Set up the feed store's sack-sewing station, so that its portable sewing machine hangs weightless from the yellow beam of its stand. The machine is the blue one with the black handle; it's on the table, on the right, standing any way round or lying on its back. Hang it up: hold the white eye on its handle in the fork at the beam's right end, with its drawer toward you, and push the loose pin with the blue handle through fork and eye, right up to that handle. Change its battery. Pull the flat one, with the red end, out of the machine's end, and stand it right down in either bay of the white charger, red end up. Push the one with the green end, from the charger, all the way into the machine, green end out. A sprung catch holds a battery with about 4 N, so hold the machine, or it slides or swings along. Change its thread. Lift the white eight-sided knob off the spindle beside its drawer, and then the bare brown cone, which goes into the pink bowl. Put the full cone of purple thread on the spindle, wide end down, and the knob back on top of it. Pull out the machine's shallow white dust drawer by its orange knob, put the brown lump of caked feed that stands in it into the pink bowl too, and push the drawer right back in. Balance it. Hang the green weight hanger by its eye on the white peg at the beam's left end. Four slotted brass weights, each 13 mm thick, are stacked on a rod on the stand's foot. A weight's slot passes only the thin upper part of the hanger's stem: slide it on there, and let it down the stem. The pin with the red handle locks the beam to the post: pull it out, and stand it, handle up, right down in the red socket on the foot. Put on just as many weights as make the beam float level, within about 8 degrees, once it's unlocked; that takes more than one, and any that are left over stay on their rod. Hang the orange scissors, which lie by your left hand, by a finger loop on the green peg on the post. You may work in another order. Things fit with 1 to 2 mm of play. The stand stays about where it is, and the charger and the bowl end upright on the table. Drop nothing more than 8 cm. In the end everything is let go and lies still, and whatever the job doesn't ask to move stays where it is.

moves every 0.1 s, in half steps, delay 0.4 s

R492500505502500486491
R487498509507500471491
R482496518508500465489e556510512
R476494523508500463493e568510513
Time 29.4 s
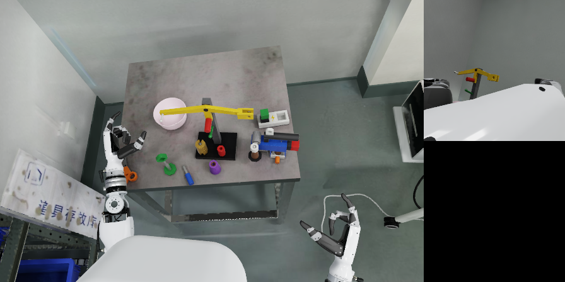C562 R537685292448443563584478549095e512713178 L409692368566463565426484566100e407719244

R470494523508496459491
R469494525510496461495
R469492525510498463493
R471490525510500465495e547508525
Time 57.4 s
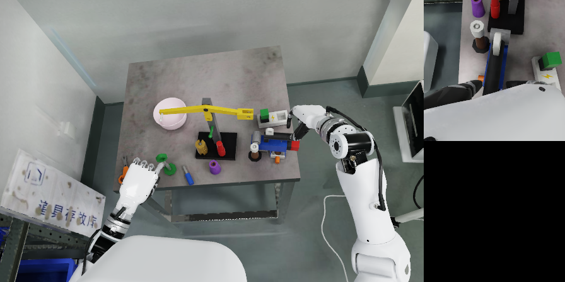C562 R527693350435576499499500600029e562685265 L433704331531573561552433553036e368706223

L531516487506504536500
L533518486506506534500
L533522488506504536500
L533522490506504536500
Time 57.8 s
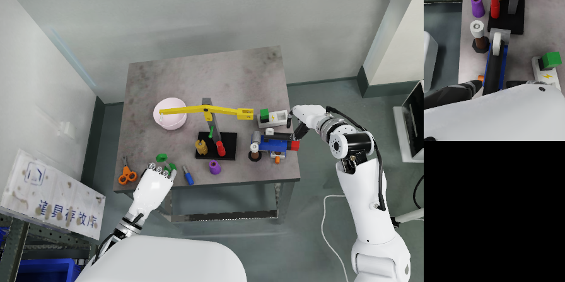C562 R527693350435576499499500600029e562685265 L438709328511577563569448550036e369707227

L537522492506504534500
L534524496506504534500
L524516497502504520500
L518512500502502518500
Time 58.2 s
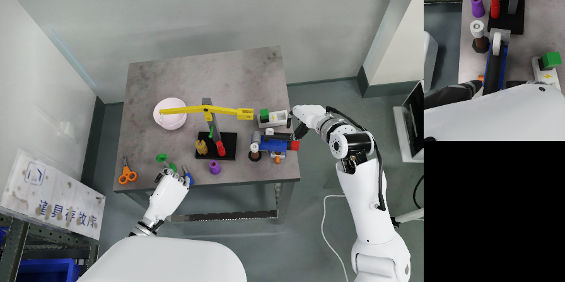C562 R527693350435576499499500600029e562685265 L444714325493575566582467547036e372709231

L516516502502502522500
L520516502502502520500
L512510503503502514500
Re508496495 L510510503501502510500
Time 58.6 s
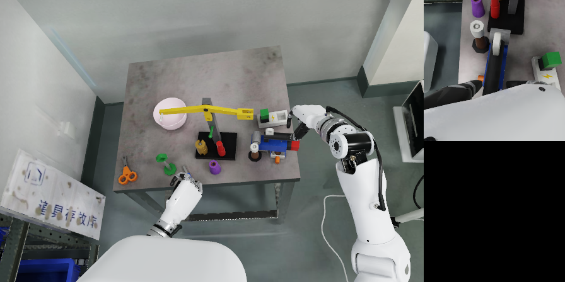C562 R527693350435576499499500600029e562685265 L448718325480570568588482544036e377711236

Re508496495 L506512503501502512500
R504500500 L507510505501500512500
L505512506501500512500
L507510507503502512500
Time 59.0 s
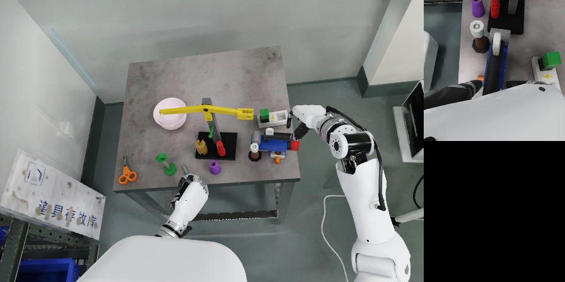C562 R526693350435576499498499600029e562685265 L451721325474567569590491543036e380713239

L505508506501502510500
L502504502
hold
hold
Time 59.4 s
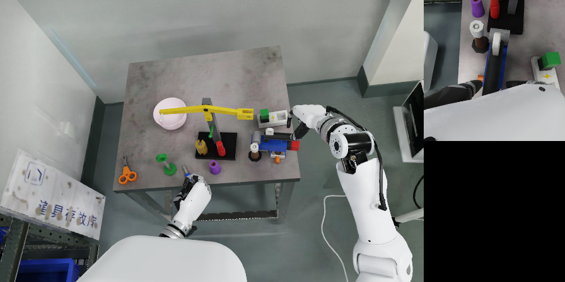C562 R527693350435576500499499600029e563685264 L452723326468563571591498542036e381713241

hold
R492508499 L499508506
R488514499 L495512513500498500500
R486518498 L496510515
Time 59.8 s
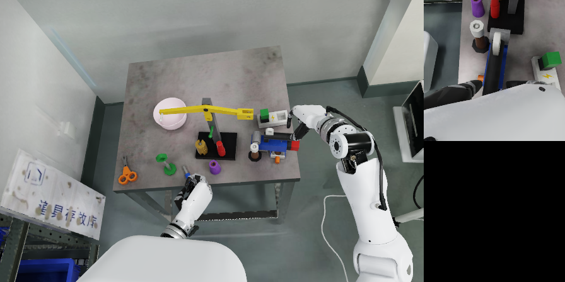C562 R527693350435576500499500600029e563685264 L452723326467563571591500542036e382713242

R490514497 L497504510
R492512499 L497502510
R492512499 L497504510
R490514499 L495506513
R488514499 L493506511502498500500
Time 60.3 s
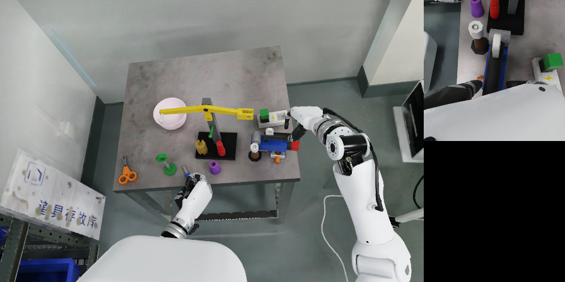C562 R525695350435576500499499600029e562686264 L452725328467563570591501542036e382713242

R488514497 L493504511
R492510497 L497502506
R496506498500500500469 L498500504500498500466
R498504500500500500469 L498500504500498500466
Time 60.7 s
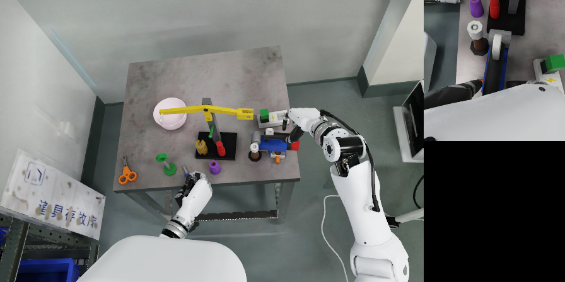C562 R523697350435576500499499600029e562687264 L451727330467563570590500543036e382713243

R498504500500500500484 L498498502500500500487
R498502498500500500484 L498498502500500500487
R498502498500500500484 L498498502500500500487
hold
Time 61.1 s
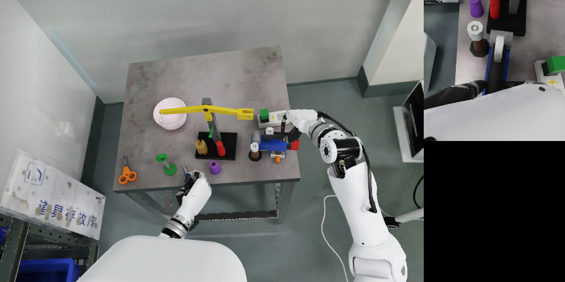C562 R523698350435576500499499600020e561688264 L451727331466563570590500543016e382713243

hold
hold
hold
R500486500 L500484500
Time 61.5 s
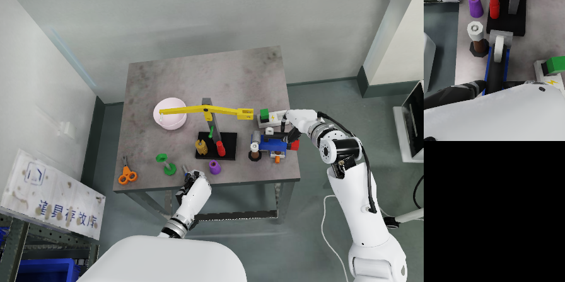C562 R522698350435576500499499600020e561687264 L450727331466563570590500544016e382713243

R500470500 L500468500
R500456502 L500458502
R503448506 L500458502
R502462504 L502474502
R502478504 L502488500
R502488504
R504490504
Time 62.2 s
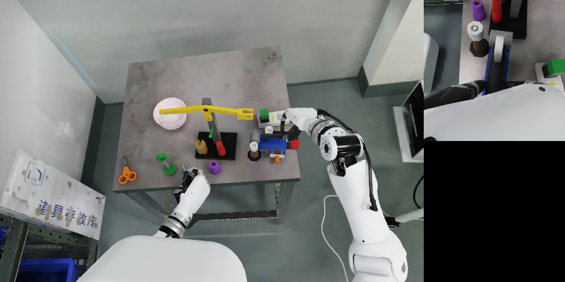C562 R522693350435576499499501600020e561686265 L450720331466563570590501543016e382712245

R504492504
R502494502
R502494502
R502496502
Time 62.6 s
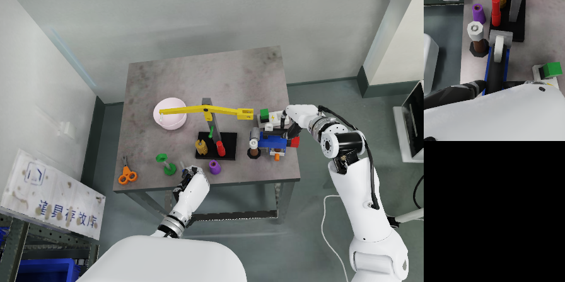C562 R522691350435576499499500600020e561684266 L450719331466563570590500543016e383712246

hold
hold
hold
R494490503 L504480500501504492490
